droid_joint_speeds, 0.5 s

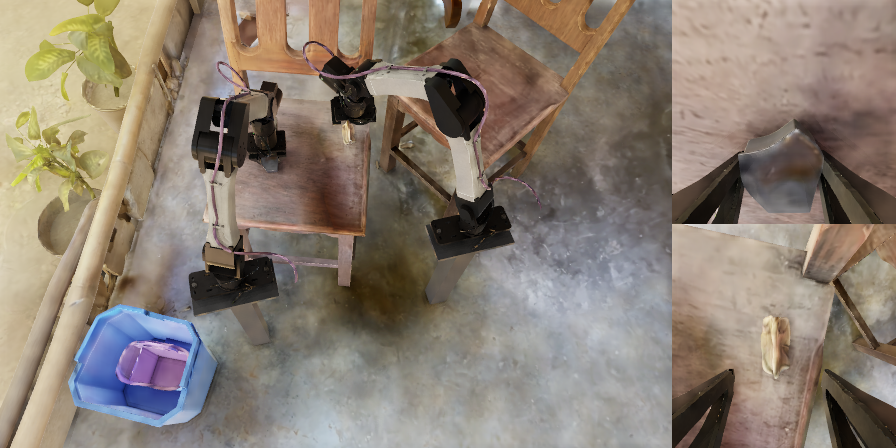R joints 37 114 84 -46 14 43, 367 -86 86, 34 -5 -94, -14 -99 0, 64. L joints -25 119 76 -48 0 -16, 335 158 13, 1 0 -100, -15 -99 -1, 49. Camera -469 160 1166, 44 -11 -89, -23 -97 0

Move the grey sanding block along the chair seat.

[0.00, 0.00, 0.00, 0.00, 0.00, 0.00, 0.30, 0.00, -0.01, 0.00, -0.01, 0.00, 0.00, 0.93]
